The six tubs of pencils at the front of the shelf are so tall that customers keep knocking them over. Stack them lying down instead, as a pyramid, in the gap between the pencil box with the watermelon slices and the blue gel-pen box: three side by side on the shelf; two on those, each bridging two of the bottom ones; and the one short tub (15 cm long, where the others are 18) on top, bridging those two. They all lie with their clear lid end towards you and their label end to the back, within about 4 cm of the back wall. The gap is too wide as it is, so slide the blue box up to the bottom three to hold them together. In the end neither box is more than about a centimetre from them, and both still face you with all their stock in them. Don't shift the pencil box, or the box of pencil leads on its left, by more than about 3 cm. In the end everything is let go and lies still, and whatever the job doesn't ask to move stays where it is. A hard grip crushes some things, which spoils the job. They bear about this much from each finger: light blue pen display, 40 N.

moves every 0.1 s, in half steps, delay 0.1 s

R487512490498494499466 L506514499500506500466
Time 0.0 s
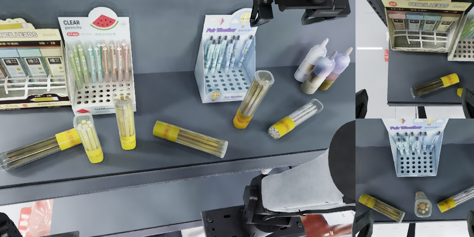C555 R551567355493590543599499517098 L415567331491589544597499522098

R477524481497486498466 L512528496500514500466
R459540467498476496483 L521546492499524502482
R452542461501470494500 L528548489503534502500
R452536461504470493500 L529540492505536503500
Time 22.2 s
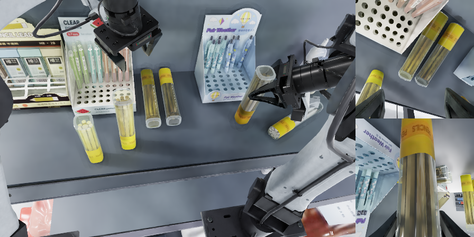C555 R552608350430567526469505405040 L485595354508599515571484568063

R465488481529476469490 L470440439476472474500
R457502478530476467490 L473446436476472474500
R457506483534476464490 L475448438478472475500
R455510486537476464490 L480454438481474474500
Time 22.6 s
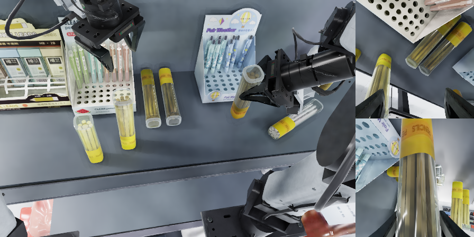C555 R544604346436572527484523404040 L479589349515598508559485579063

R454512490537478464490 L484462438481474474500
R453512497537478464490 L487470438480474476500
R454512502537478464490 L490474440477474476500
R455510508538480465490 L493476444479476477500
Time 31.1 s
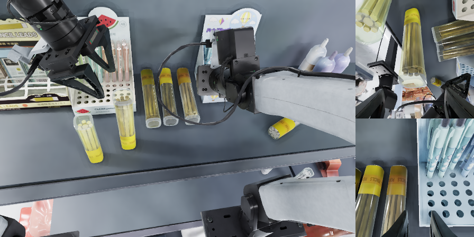C555 R529617368486566574599502517025 L475587331545589493514501599063

R498510518
R499510516
R499506513
R499502509
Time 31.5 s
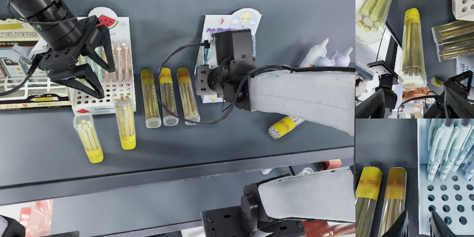C555 R528619370485565574598502518025 L475587331545589493514501599063

R500500504
hold
hold
hold
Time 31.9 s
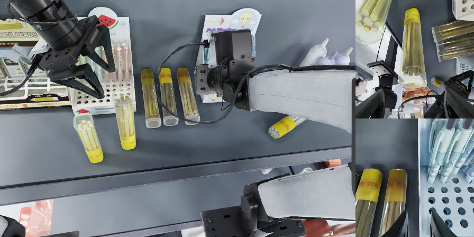C555 R528619371485565575598502518025 L475587331545589493514501599063

hold
hold
hold
hold
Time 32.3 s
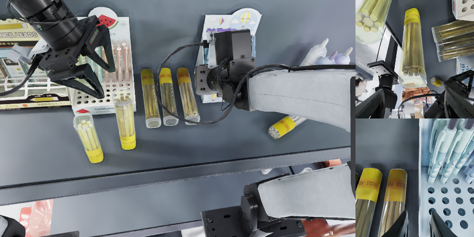C555 R528619371485565575598501519025 L475587331545589493514501599063

hold
hold
R499512513
R500524526498502499500
R496534540
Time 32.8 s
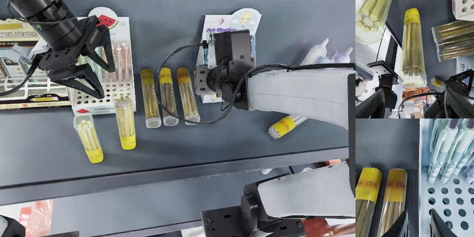C555 R528621372485565574598500519025 L475587331545589493514501599063

R494528551
R492508554510502504500
R490488555513502506500
R493478542513500506483
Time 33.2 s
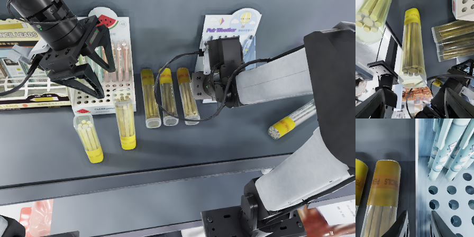C555 R528630375487569571598499518025 L475587331545589493514501599063

R493474531511500505483
R494474525510500504493
R495476520508500503500
R496478518506500501500
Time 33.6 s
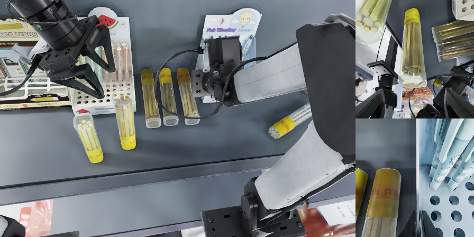C555 R528630378486567573598500518005 L475587331545589493514501599063

R497480517
R490484513
R483492504
R473498495
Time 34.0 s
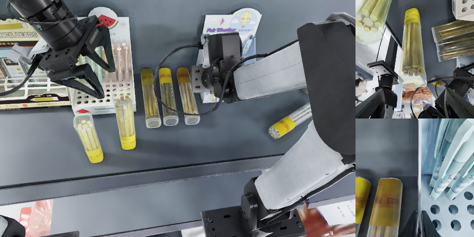C555 R527627380486565575598500519005 L475587331545589493514501599063

R466500491500500500500
R457500490499498502500
R452500489
R451502488 L503510499500494500500
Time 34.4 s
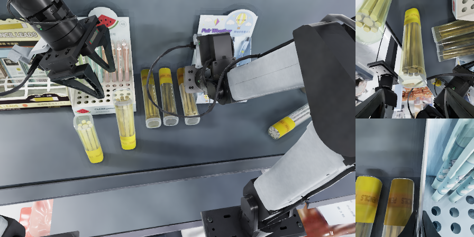C555 R522627379485564575598499521005 L475587331545589493514501599063

R449502487496500502500 L507520497500488500500
R451504484 L519546493498484499500
R456504484496500502500 L528560489500482500500
R460506485 L532560494506484499500
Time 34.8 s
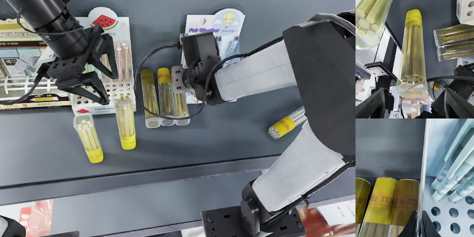C555 R514626378483564575598499522005 L477593330545589492510504599063

R463506487 L532552506508488498500
R470506488 L525538513509490496500
R475506487 L519528514509492496500
R484506488 L514520508508494498500
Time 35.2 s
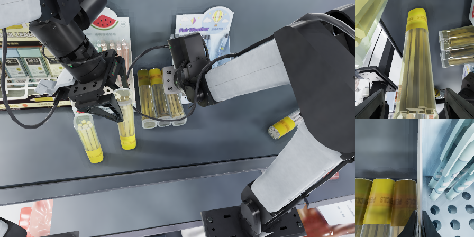C555 R509626377484563576598499522005 L482602329545589494506504600063

R489506491 L510516504506496499500
R492508490 L504510500
R492508490 L501504498
R492508490 L498502496
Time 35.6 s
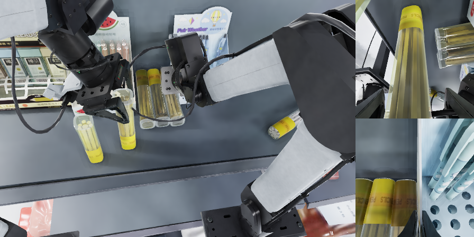C555 R508626377484563576598499522005 L484605330546589496504502600063

R492508490 L497502493
R494506491 L495502492
R494506494 L496502491
R496506495496498500512 L497500493502500501460
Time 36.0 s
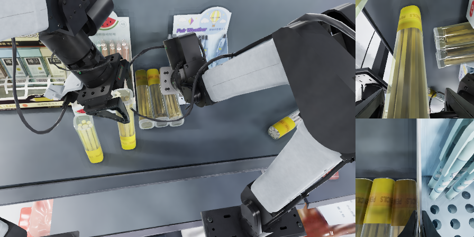C555 R508626376484564575598500521005 L484605331546589497504502600063

R498506496497496498512 L498496496502500501460
R502504497498498499506 L499496497503500499460
R506502501 L501496498501500498463
R508500503 L501496498501500498463
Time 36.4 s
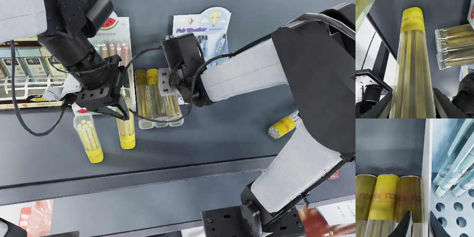C555 R506627375482565574597501523017 L483606330545589497504501600038

R508500503 L502496501501500498463
R508482491
R508464479
R514446459
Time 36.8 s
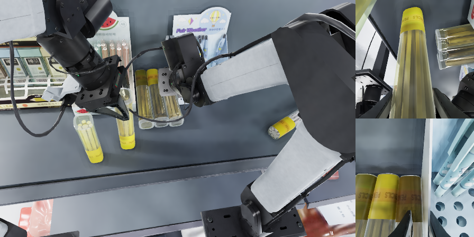C555 R507627375482566573597500523017 L483605330545589497504501600038

R518430445
R515452453
R532476452492492490500 L502476501500502500490
R550494453484484481500 L502456501502502501490
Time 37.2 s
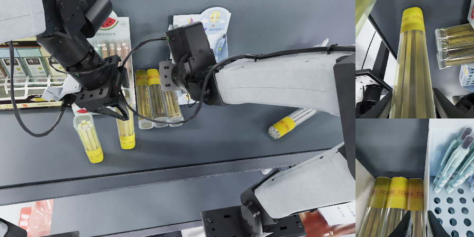C555 R507615369479563575597502525017 L483605330545589497504501600038

R573498451480474476500 L502446501508510510490
R586494457480468476500 L498452499513516517490
R565500463482470479500 L494472491509516520490
R558510463482466479540 L492476495511520523490
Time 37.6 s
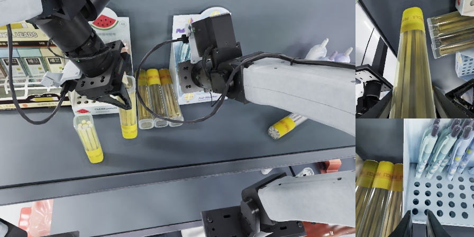C555 R519613365480570568595496532017 L485597331543590501508495600038

R559508466482464479540 L490470501515522528490
R550498477488468485540 L492472505516522524490
R557490481491468485540 L500474512518524528490
R558490479491464485532 L502480515519526530490
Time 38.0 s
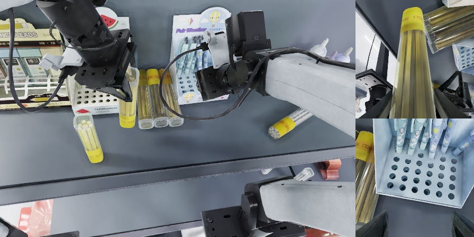C555 R530615362480579558590492542076 L486591331536593506518487598038

R542490481493470489512 L504486517514522527490
R549492481493468489500 L512488526516524527490
R551496478491464488500 L519492533519528530490
R569498479488464485500 L535496545525536532490
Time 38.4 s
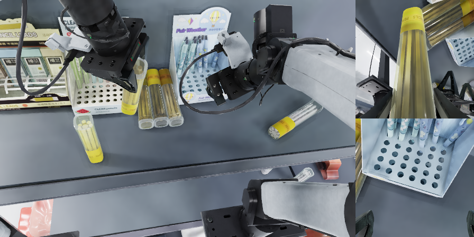C555 R540614360478582552584489553098 L490586333529595511530480593038

R574500480486464484500 L544502553528538531490
R566502477485460486500 L540514560528538531490
R565504475484458488500 L538522568529540532490
R565504472484456488500 L529530575531540533490
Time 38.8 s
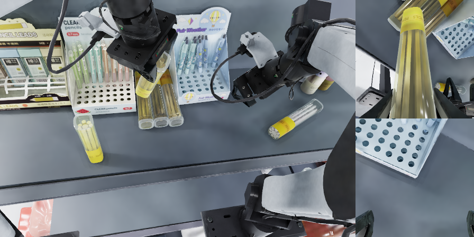C555 R555614360479587545577486562098 L499584338521596518550473583038

R565504472484456488500 L523532580534540533490
R565504472483454489500 L512536583537540532490
R566504470481454488500 L505538583538538533490
R563504471481454488500 L498542572541538537490
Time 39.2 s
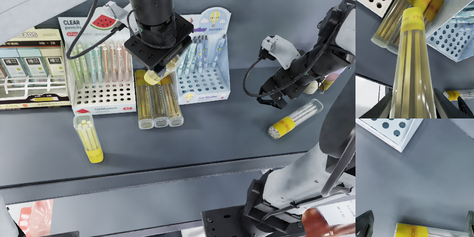C555 R569615359480592535565486575098 L503589346514595527567471568038

R559504469480454487500 L492552559539536540490
R556506467478454486500 L493554542540534541490
R554508465475456487500 L492540535544532539490
R548510464475458487500 L492522528551530536490
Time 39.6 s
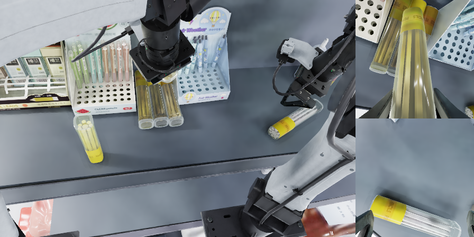C555 R581615359481595526549486586098 L502600349503593536583477551038

R544510464474460489500 L493506526555526532490
R536512461474460489500 L492504528558524531490
R532512463473462490500 L491508530558520531490
R522516464475466491500 L484518533560516532490
